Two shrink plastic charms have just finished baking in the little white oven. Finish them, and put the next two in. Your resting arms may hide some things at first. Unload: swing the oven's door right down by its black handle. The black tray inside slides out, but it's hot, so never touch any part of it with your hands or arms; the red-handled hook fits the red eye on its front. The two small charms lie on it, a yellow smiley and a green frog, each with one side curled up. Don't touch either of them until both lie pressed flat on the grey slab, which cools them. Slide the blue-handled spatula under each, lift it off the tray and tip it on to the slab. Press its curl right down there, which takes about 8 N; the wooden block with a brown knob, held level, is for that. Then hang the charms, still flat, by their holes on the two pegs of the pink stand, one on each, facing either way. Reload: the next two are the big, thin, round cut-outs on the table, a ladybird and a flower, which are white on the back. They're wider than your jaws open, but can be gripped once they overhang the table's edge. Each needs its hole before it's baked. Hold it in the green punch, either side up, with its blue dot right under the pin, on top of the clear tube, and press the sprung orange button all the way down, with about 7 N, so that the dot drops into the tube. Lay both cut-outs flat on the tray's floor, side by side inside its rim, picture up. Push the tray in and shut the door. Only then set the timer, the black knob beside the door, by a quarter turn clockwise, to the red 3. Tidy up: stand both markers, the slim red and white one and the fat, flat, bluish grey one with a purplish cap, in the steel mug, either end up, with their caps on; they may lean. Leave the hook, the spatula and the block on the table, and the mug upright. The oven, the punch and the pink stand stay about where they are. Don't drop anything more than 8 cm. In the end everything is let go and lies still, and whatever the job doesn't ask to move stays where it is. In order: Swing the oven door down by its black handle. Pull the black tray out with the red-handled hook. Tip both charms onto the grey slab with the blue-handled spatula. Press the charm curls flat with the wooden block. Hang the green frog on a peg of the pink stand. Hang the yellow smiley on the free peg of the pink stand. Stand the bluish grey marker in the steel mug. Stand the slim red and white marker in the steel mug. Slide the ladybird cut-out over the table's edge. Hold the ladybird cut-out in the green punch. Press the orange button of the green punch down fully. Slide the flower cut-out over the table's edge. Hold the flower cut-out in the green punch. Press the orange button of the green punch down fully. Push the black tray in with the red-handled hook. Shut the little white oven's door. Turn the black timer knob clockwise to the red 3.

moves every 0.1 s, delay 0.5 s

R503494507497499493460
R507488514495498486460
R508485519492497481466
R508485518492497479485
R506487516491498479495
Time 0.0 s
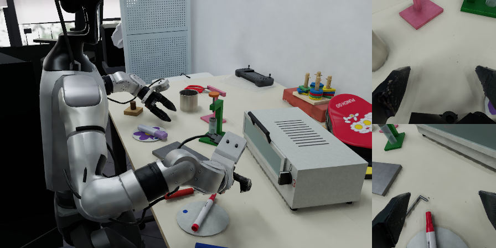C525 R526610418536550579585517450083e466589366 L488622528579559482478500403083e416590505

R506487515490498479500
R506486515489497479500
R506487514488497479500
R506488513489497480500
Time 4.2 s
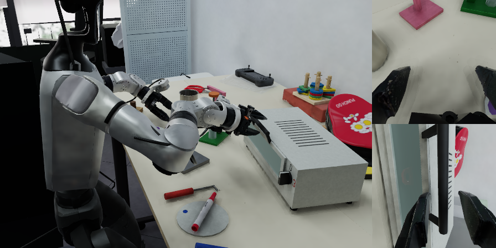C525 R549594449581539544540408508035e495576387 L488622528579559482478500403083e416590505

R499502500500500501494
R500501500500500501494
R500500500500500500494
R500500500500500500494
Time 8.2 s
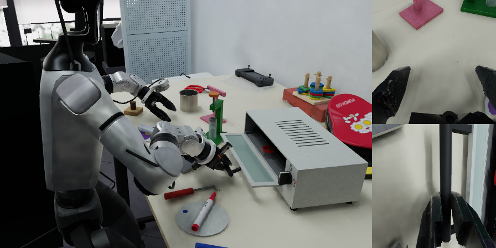C525 R528623446563565542567427513012e488586385 L488622528579559482478500403083e416590505

R497503500
R497503499
R497503499
R497503500
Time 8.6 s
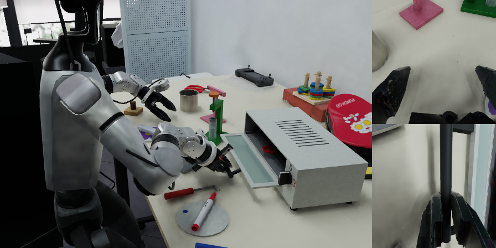C525 R528624446562566542568428513011e488586385 L488622528579559482478500403083e416590505

R497503500
R498503499
R498503500
R498502500
R498502500
R499502500
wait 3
R499501500500500501515
R499501500500500500515
R501498500501500499509
R502497501
R502497500
R501498500
R496490497
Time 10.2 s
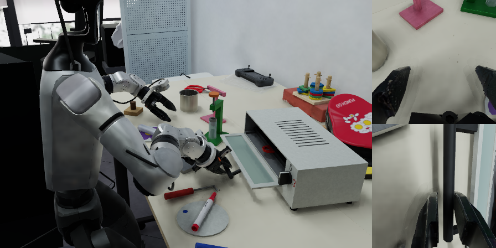C525 R528626446560568542570430514021e487586385 L488622528579559482478500403083e416590505

R490482492500501498500
R487475490501501497500
R485473490501500497500
R486478491507504499514
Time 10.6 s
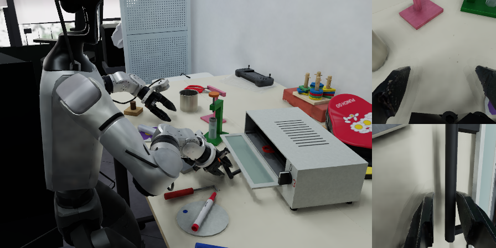C525 R527626446560568542570430514025e487586384 L488622528579559482478500403083e416590505

R488482492513509501514
R491484493519512500508
R493484493521512498500
R494486494521511497500
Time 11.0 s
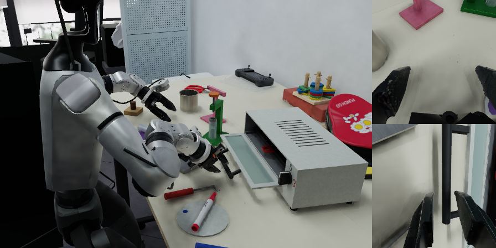C525 R524621443561567542569429513026e487586382 L488622528579559482478500403083e416590505

R495486496520509497500
R494488495520508497500
R492490494521508497500e450512489
R489491495522508498500e446508491
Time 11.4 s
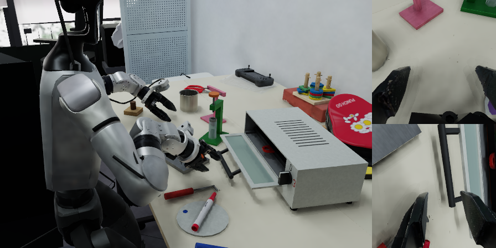C525 R517618439562564545573432496039e480589378 L488622528579559482478500403083e416590505

R491490495522509497500
R490493493520509499500
R486497494520508502500
R484498493520508504500
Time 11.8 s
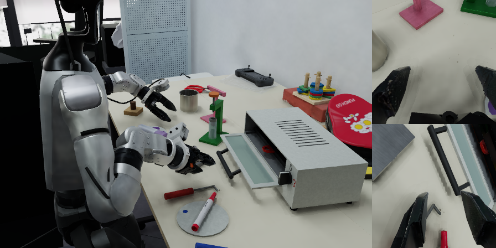C525 R513617436568554550572437471040e465595374 L488622528579559482478500403083e416590505

R483499492519509505500
R481500490518510507500
R479501489517511509500
R478500488516512510500
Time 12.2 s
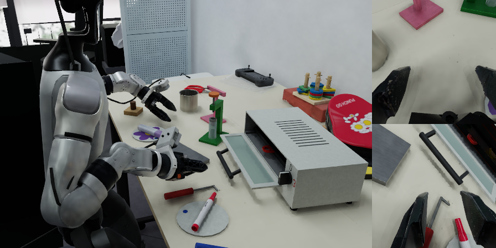C525 R509616433574542552567447448040e447596371 L488622528579559482478500403083e416590505

R477499487515512511500
R477497487514512511500
R479494488512511509500
R483493492510509507500
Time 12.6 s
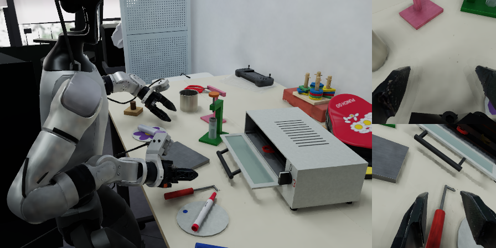C525 R503617429578537551563463431040e434591370 L488622528579559482478500403083e416590505

R486493494508507505500
R488493495508506504500
R489494495507505504500
R490495497506504503500
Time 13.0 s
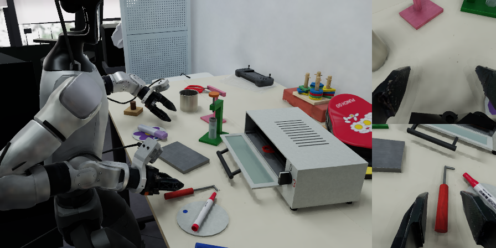C525 R495618422580541544555482418040e423584370 L488622528579559482478500403083e416590505

R491495498505503503500
R491496498505503503500
R490497497505503503500
R491497498505503503500
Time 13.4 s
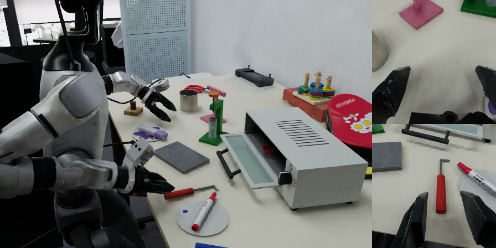C525 R491617419581542541549490413040e418579371 L488622528579559482478500403083e416590505

R493499499503502503500
R494500501502502503500
R495500501502501502500
R495500502502501502500
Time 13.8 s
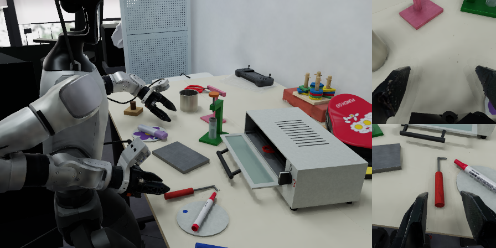C525 R488616417582542539546494411040e416575371 L488622528579559482478500403083e416590505

R496500502503501502500
R495501502502501503500
R496501501502501502500
R498500501
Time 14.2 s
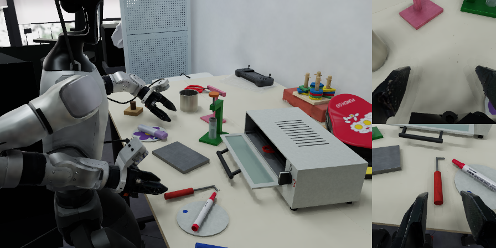C525 R488615416582542539544496411040e415573371 L488622528579559482478500403083e416590505

hold
hold
hold
R505507503
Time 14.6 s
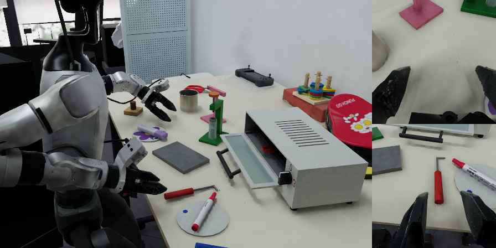C525 R487615416582542539544497410040e414573371 L488622528579559482478500403083e416590505

R511514506
R513520507
R510522506
R507518504499501502500
R506514503
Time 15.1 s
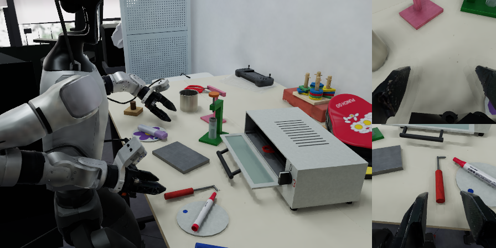C525 R487615417582542539544498410040e415573371 L488622528579559482478500403083e416590505

R507511503
R507509503
R504506502
R504506501
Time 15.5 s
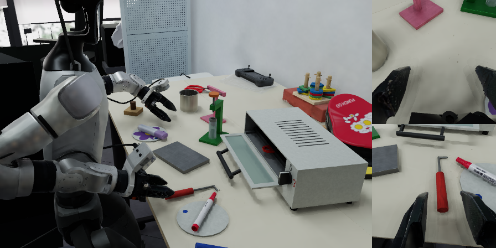C525 R492620419582541539543499410040e418581373 L488622528579559482478500403083e416590505

R505506502
R506507503
R506507503
R504505501
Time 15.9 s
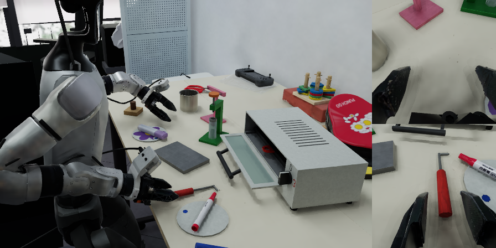C525 R494623420582542538543499410040e420585374 L488622528579559482478500403083e416590505

R502503500
hold
hold
R501501500500500500461
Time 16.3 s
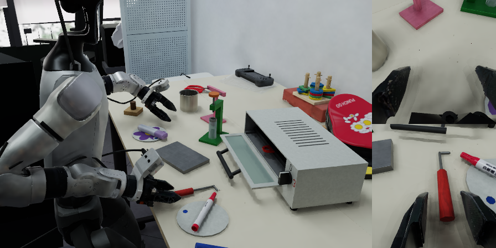C525 R495625421582542538543499410040e421587375 L488622528579559482478500403083e416590505

R501500500500500500461
R501500500500500500476
R501500500500500499486
R501500500500500499486
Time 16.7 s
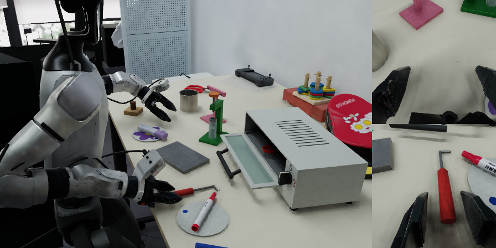C525 R496626422582542538543499410040e421588375 L488622528579559482478500403083e416590505

R500500500500500500486
hold
hold
hold
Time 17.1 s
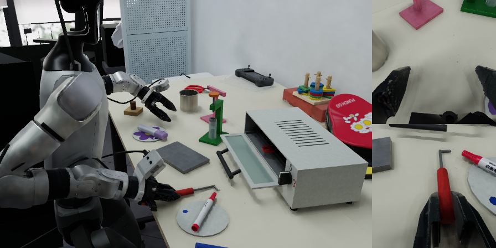C525 R496626422582543538543499410015e421588375 L488622528579559482478500403083e416590505

hold
R502487502506500501490
R505473504512501502490
R509467508519502503490
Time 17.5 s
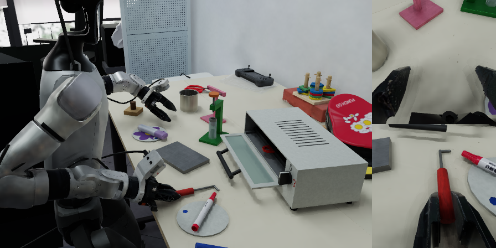C525 R496626422582542538543499410015e422588375 L488622528579559482478500403083e416590505

R512469510521502505490
R514475512522502506490
R516477514523501506490
R516482515522501507490
R516485515522500507490
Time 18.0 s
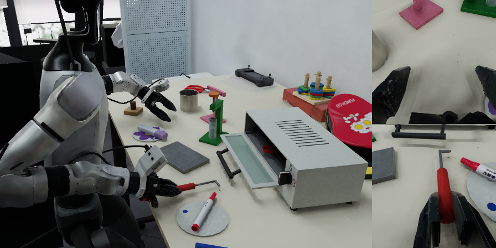C525 R497623422582541540542505409015e421587375 L488622528579559482478500403083e416590505

R517488515521500508490e522515503
R517490514521500508490e523514502
R518493514521500510490
R519495513521500510490
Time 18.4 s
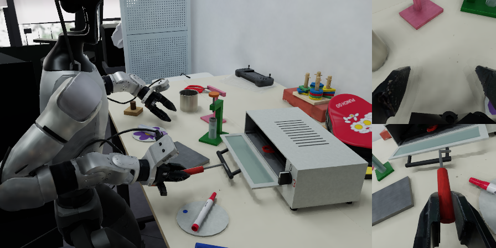C525 R502612427580534549538534414015e424591377 L488622528579559482478500403083e416590505

R519496514521499511490
R520497514520499511490
R520497515519499511490
R518498513517499510490
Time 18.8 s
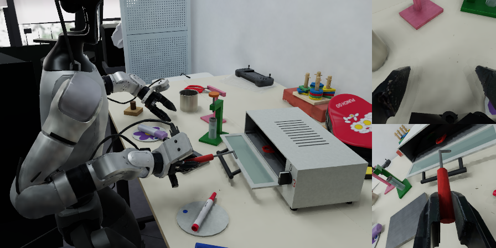C525 R508608432578528556535554424015e431597379 L488622528579559482478500403083e416590505

R514499510513499508490
R512498508510499506490
R511497507508500504490
R510496506507500504490
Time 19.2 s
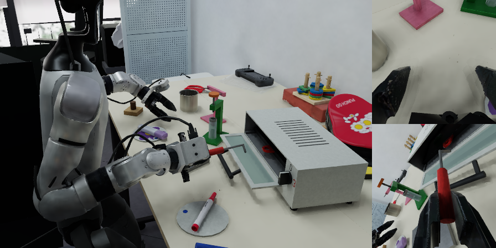C525 R516606438574522564527577443015e440602383 L488622528579559482478500403083e416590505

R510496505506500503490
R509496506506499503490
R509496506506499502490
R509496506506500502490
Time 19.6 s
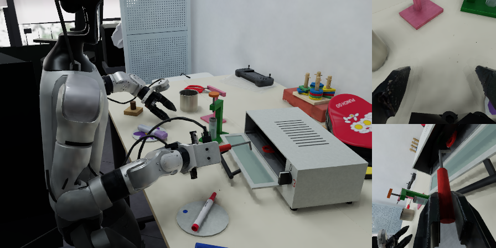C525 R520605441571519568520587455015e446604386 L488622528579559482478500403083e416590505

R507495504505500501490
R505495502503500501490
R503495501
R503495501
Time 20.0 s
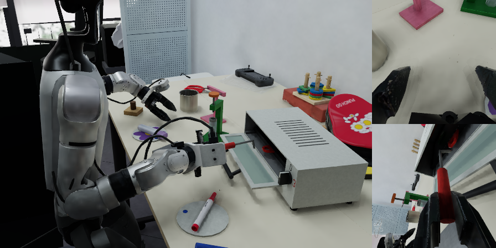C525 R523605443570518570517590460015e449605388 L488622528579559482478500403083e416590505

R503495501
R503495501
R502497500
R501498500
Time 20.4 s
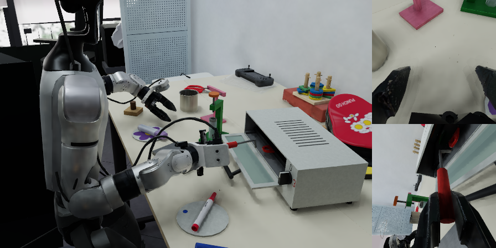C525 R524605444569517570515592463015e450605389 L488622528579559482478500403083e416590505

R501498500
hold
hold
hold
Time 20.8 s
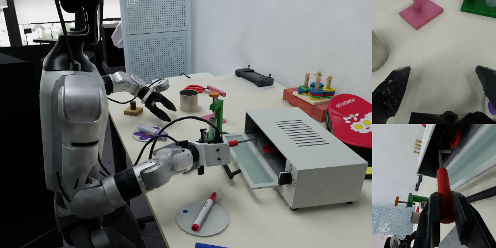C525 R524605445569517570515592464015e451605389 L488622528579559482478500403083e416590505

hold
R513502501501499500490
R526503503
R521505502
R508506500
R502508497
R502509497
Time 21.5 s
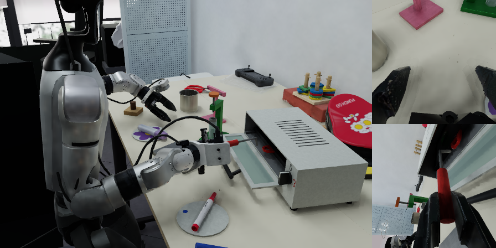C525 R525604445569516571515592465015e452605389 L488622528579559482478500403083e416590505

R502513495
R502514495
R495510495
R489506495
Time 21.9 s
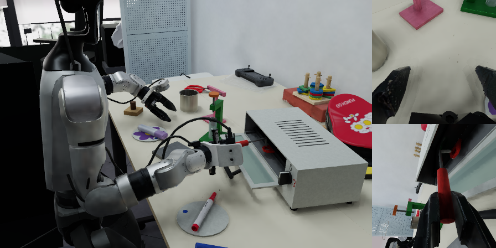C525 R531605445569515571515593465015e458605390 L488622528579559482478500403083e416590505

R478502495
R471499495
R466499495
R466498495
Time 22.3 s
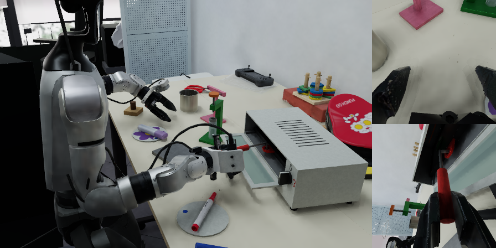C525 R532608444568515571515593466015e457605389 L488622528579559482478500403083e416590505

R466498495
R466497496
R466498496
R467498496
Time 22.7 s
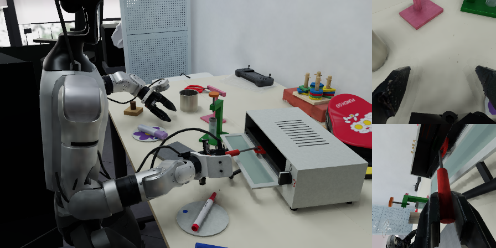C525 R524610442569516571514593466015e449604387 L488622528579559482478500403083e416590505

R478498498
R483497499
R484498499
R488498499
